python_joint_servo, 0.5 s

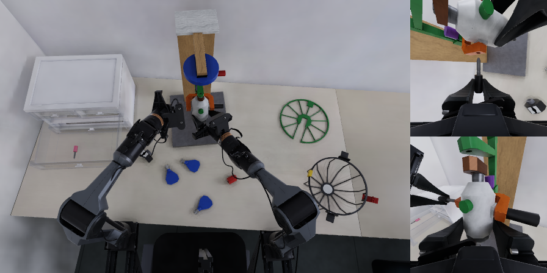R joints 28 101 -61 -10 -23 18, 420 19 247, 75 62 -22, 60 -79 -16, 58. L joints -30 89 -78 17 38 52, 416 136 283, 72 -15 -68, -69 -12 -71, 16. Camera -6 -3 1088, 37 0 -93, 6 -100 2
right.servo_j([0.491, 1.755, -1.068, -0.181, -0.406, 0.321])
right.gripper.move(0.058)
left.servo_j([-0.518, 1.555, -1.354, 0.293, 0.662, 0.913])
left.gripper.move(0.016)

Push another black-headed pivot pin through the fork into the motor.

right.servo_j([0.491, 1.742, -1.081, -0.188, -0.390, 0.329])
right.gripper.move(0.053)
left.servo_j([-0.523, 1.566, -1.376, 0.293, 0.685, 0.916])
left.gripper.move(0.011)
